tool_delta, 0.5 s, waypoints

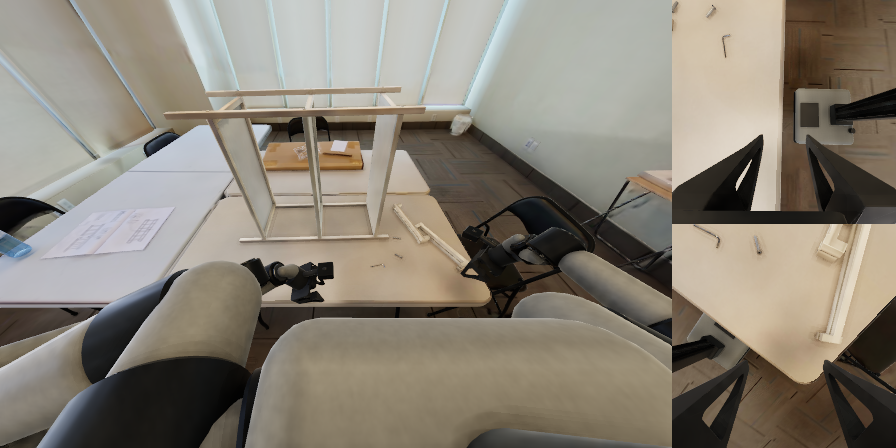R 442 538 334, -21 95 25, 77 0 64, 89. L -50 567 262, 57 82 1, 2 0 -100, 52. Base. Camera 677, 0 71 70, 100 0 0

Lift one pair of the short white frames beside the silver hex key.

R500500499501501501499 L501500500501500500499 B524494501
